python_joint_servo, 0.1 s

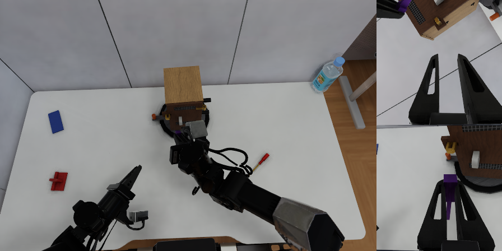R joints 52 105 -82 5 -24 31, 350 5 213, 81 38 -45, 27 -92 -30, 13. L joints -42 77 -15 -56 9 122, 269 131 172, 83 -53 -16, 18 53 -83, 23. Camera 72 -12 879, 42 -1 -91, -5 -100 -1
right.servo_j([0.913, 1.834, -1.433, 0.079, -0.412, 0.547])
right.gripper.move(0.013)
left.servo_j([-0.731, 1.351, -0.256, -0.975, 0.157, 2.133])
left.gripper.move(0.023)

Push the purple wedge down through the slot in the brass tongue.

right.servo_j([0.947, 1.895, -1.445, -0.056, -0.562, 0.465])
right.gripper.move(0.000)
left.servo_j([-0.632, 1.246, -0.264, -0.861, 0.170, 2.024])
